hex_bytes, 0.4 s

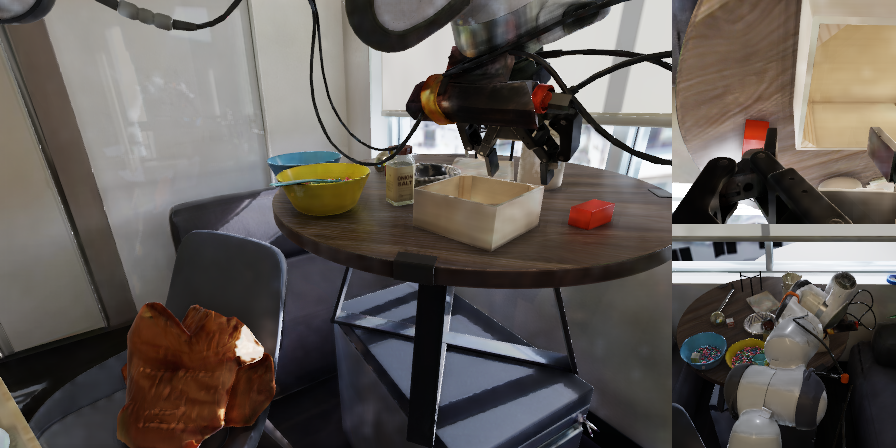R 243 119 456, 38 87 31, -62 -1 79, 69. Camera 206, -2 36 93, 100 6 0

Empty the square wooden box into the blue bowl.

7F38097AF7F97FA7FD005
